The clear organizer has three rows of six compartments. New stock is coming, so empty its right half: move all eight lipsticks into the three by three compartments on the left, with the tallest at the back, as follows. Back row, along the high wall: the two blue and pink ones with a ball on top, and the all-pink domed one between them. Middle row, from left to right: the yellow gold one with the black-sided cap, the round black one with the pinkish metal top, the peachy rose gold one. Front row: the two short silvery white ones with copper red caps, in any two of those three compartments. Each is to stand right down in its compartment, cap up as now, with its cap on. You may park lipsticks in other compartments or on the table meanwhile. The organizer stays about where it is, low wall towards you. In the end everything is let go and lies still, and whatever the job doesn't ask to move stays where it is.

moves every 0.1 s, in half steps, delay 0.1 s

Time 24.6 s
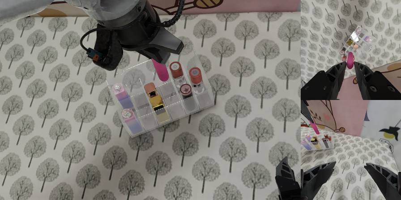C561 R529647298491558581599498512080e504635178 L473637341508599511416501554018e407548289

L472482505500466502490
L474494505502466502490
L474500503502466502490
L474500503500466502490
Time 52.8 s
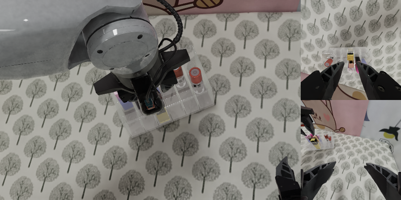C561 R529647298491558581599498512080e504635178 L469653332496599514404500472031e412549288

L498542498
L498540500
L498526500
L500514498
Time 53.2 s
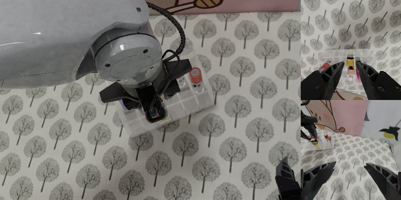C561 R529647298491558581599498512080e504635178 L468660332496599513404500472031e413553289

L500504500500500500481
L500502500500500500481
L500502500500500500490
L500502500500500500493
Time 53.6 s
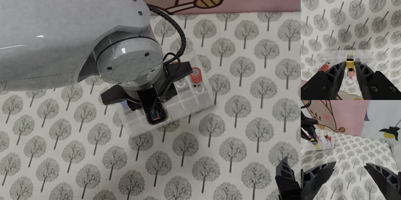C561 R529647298491558581599498512080e504635178 L469661332496599513404500472020e413553289

L500502500500500500493
L500502500500500500493
L500480502500500500480
L500458504
L501432506
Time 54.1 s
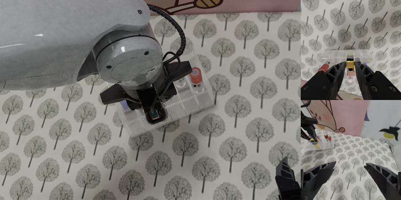C561 R529647298491558581599498512080e504635178 L468659332496599513404500472020e412552289

L502420504e475464495
L502414504e473466495
L504414502
L494434503502516498490
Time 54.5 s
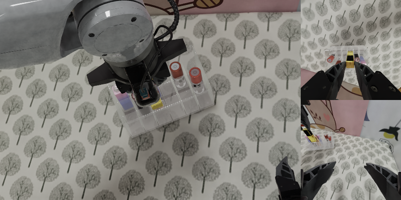C561 R529647298491558581599498512080e504635178 L468644332496599513404500472020e408546288

L482454504502532500490
L480476502500536500490
L486488502500536500490
L486496502500536500490
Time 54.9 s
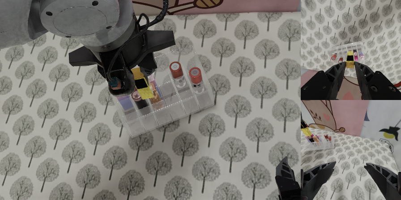C561 R529647298491558581599498512080e504635178 L465637333499599514400500494020e403540287

L486498502500536500490e466502506
L484498502500536500490e464504506
L492498497500536498490
L490498499500536498490
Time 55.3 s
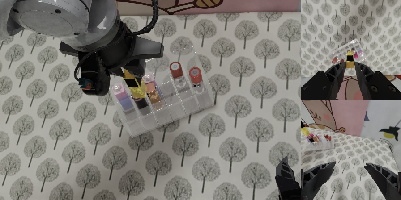C561 R529647298491558581599498512080e504635178 L463637333502599514402499518020e398540288

L490498499500536498490
L488498501500536500490
L490498497498536500490
L490498499498536498490
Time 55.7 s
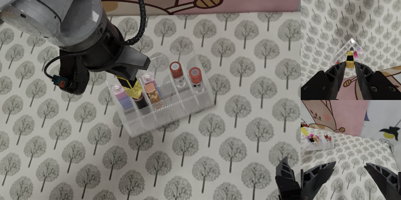C561 R529647298491558581599498512080e504635178 L460637334506599513412499548020e392541288

L490500499500536498490
L490500499500536498490
L492500497498536498490
L492500497498536498490
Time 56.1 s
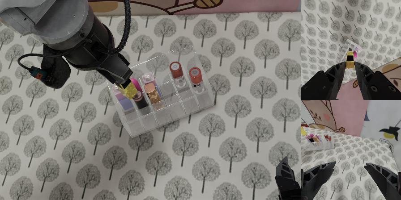C561 R529647298491558581599498512080e504635178 L457637334509599511429499570020e387544290

L494500499498536498490
L484498504502534502490
L481498508504534502490
L486498502500536500490e495490495
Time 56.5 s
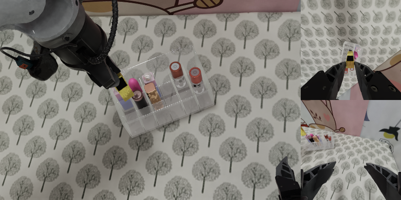C561 R529647298491558581599498512080e504635178 L455638334512599507451499587020e386543289

L490500499498536500490e507482493
L491512505500520500490
L495522507
L498522502e522490495
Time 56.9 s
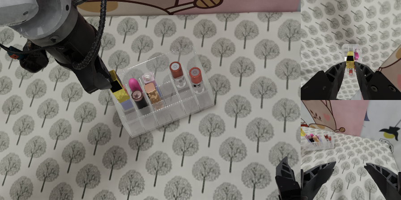C561 R529647298491558581599498512080e504635178 L453640334514599504468501595020e386542288

L500518502e529480493
L495512507
L496512504
L500512504
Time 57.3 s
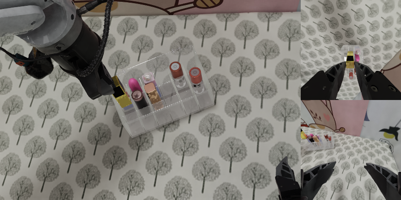C561 R529647298491558581599498512080e504635178 L453644334514599504468501595020e390541288

L502514500e525488493
L500514502e529484493
L495506505
L498500504
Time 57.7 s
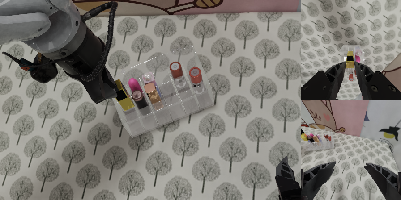C561 R529647298491558581599498512080e504635178 L453647334514599503469501595020e393540288

L502496502
L500496502
L500498502
L500498504
L500498502
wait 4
L496502500500498504490
L494504501499498508490
L496508500499500506490
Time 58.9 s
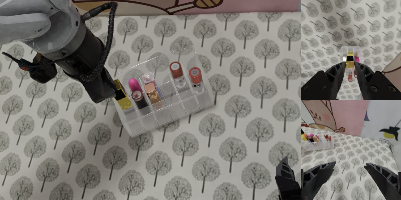C561 R529647298491558581599498512080e504635178 L453647334512599504468500595020e394539287

L498512500e526494495
L498522500e526498497
L495524505
L498532500
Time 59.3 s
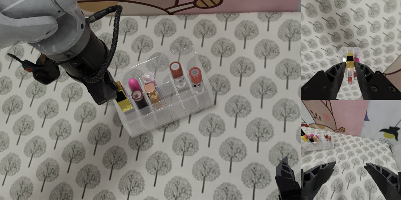C561 R529647298491558581599498512080e504635178 L452650334510599504468500595020e398539287

L500538496
L500534496
L502528496e518510502
L502522496e518506500
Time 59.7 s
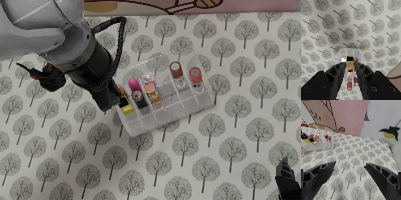C561 R529647298491558581599498512080e504635178 L452656334511599504467500595020e399543289

L498518498
L500514498
L502514498498500500504
L500516498
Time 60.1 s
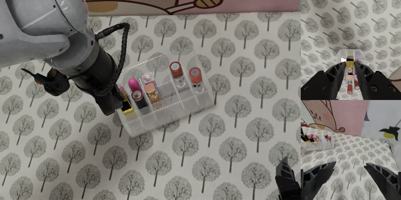C561 R529647298491558581599498512080e504635178 L452659334510599504467500595020e401544289

L500518498
L500512498
L500506500
hold
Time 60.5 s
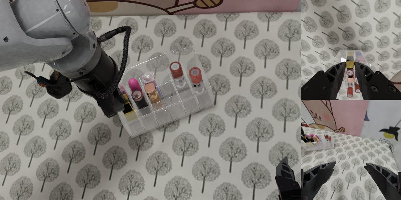C561 R529647298491558581599498512080e504635178 L452661334510599503467501594020e401545289

hold
L500504498
L500504498
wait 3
L500500498500500500514
L500498498500500500505
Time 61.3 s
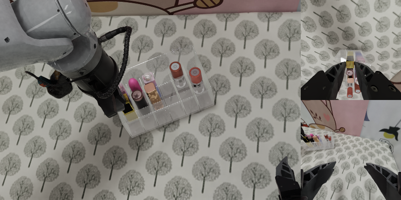C561 R529647298491558581599498512080e504635178 L452661334510599503467500595022e401545289

L500488498500500500507
L500476502
L500462502
L502456502
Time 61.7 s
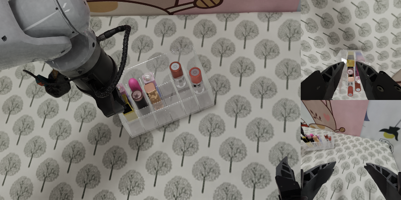C561 R529647298491558581599498512080e504635178 L452660334510599503468500595030e401544289

L513462507
L523468509502500498500
L546480517
L565490523e554518498
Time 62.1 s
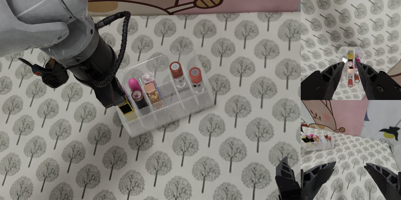C561 R529647298491558581599498512080e504635178 L455652335510599503468500595030e403542287

L573498524502500496500e560528497
L566500527
L566500527
L563500525
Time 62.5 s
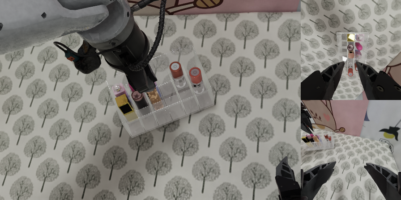C561 R529647298491558581599498512080e504635178 L469652340512599504468500595030e413547287

L540500517
L530500515502500498500
L530500513
L531500510
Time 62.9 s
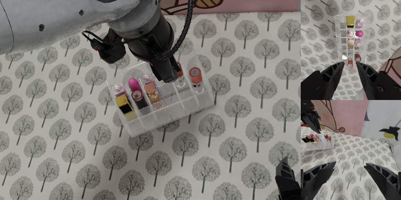C561 R529647298491558581599498512080e504635178 L478652343512599504468500595030e421555287

L525500511
L519500510
L515500508
L515500506
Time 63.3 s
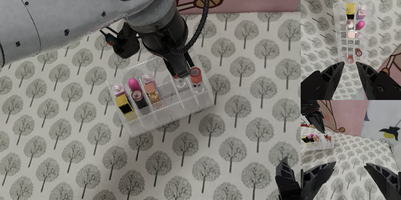C561 R529647298491558581599498512080e504635178 L483652344513599504468500595030e425561286

L513500507
L513500507
L513498507
L508498503
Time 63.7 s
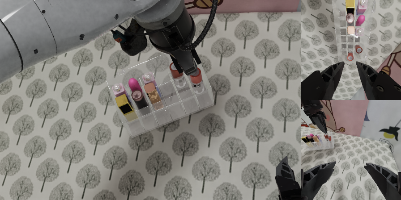C561 R529647298491558581599498512080e504635178 L486653345513599504468500595030e428565285

hold
hold
hold
L500520502
L500540502
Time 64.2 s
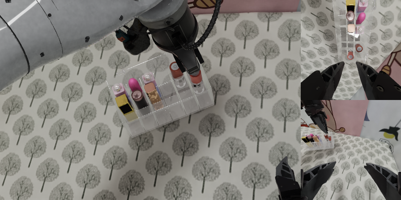C561 R529647298491558581599498512080e504635178 L487653346513599505468500595030e429568284

L500552498
L500550500
L500532500
L502514498
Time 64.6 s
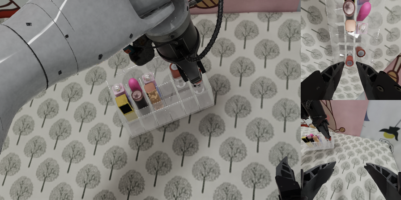C561 R529647298491558581599498512080e504635178 L486662346512599505468500595030e431575284

L502502500500500498483
L500502500498500498483
L500498500498500498491e500506500
L500500502500500500493
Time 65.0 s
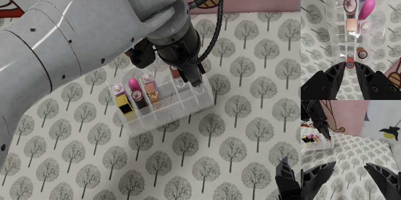C561 R529647298491558581599498512080e504635178 L487663346513599504468501595021e431578283

L502498500500500500493
L500500500500500500493
L500478502500500500479
L500456504
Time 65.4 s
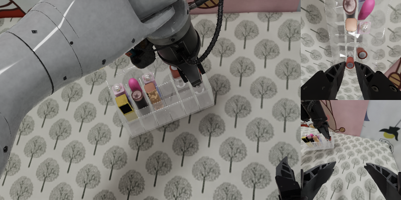C561 R529647298491558581599498512080e504635178 L487663346513599504468501595021e431578283

L501430506
L498420504
L501414506502484500490
L500416504500466500490
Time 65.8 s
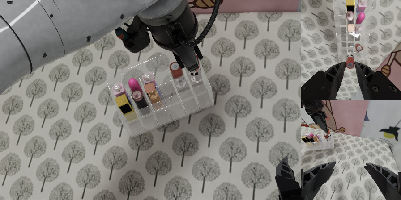C561 R529647298491558581599498512080e504635178 L487650346513599504466500594021e430566284

L491434495500462500490
L477456495502464502490
L461480494503462506490
L457490497505462507490
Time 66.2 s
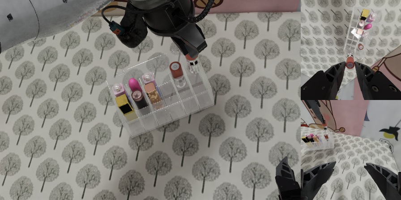C561 R529647298491558581599498512080e504635178 L486639344513599506441503581021e430552281

L466498486500464504490
L472498485500464502490
L471498489502464502490e481466494
L471500489502464504490e476470501
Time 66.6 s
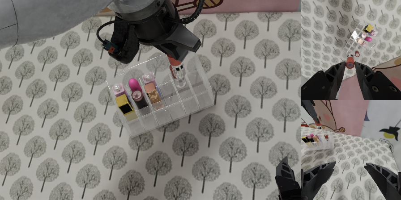C561 R529647298491558581599498512080e504635178 L479639342509599510421500561021e430543276

L482500480498464498490
L480500484500464498490
L473500489502462502490
L473502489502464502490e471482507
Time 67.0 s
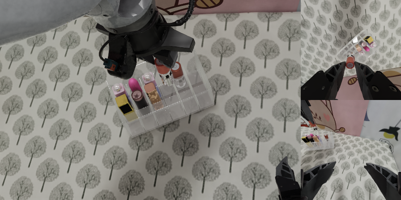C561 R529647298491558581599498512080e504635178 L474639338506599512407501536021e427537275

L475502489502464502490e456486519
L486504480498462496490
L484506480498464498490
L477502489500464500490
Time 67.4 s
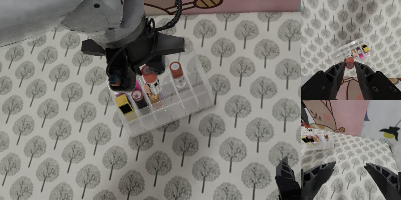C561 R529647298491558581599498512080e504635178 L469640335501599513400500508021e422534276

L477504489502464500490e464494516
L477504489502464500490e456498521
L486508480498464496490
L482510482500464498490
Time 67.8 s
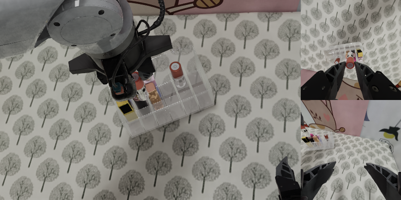C561 R529647298491558581599498512080e504635178 L463641332496599513402499480021e417533278

L487518493500478500490
L498524502e486518520
L500526504e484522522
L506522501
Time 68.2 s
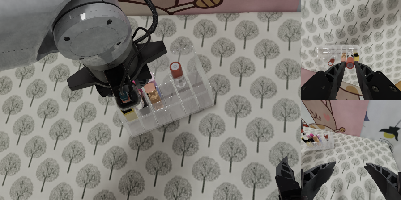C561 R529647298491558581599498512080e504635178 L461645331494599513405498468021e416534279

L504516504
L503516506
L501516506
L501516506e489514513
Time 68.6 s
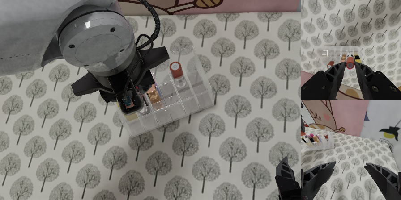C561 R529647298491558581599498512080e504635178 L461648330495599512405499468021e415537281

L503516506e487516514
L504510502
L502504504
L503500506
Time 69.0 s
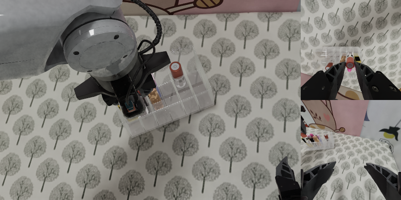C561 R529647298491558581599498512080e504635178 L461651330495599512405499468021e414539283

L503500506
L503500506
L503500506
L502500504
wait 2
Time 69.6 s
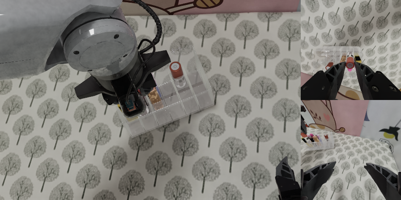C561 R529647298491558581599498512080e504635178 L461651330495599512405499468021e414539283

hold
L502502498
L503506492
L503510492
L501510494
L502518498
